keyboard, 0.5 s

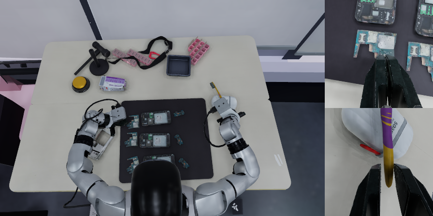R 272 926 363, 22 77 60, 78 -50 36, 15. L -173 946 325, 65 75 13, 21 -1 -98, 0. Camera 989, -2 92 38, 100 2 0

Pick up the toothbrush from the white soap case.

R> a2 f17 s3 e3 x15
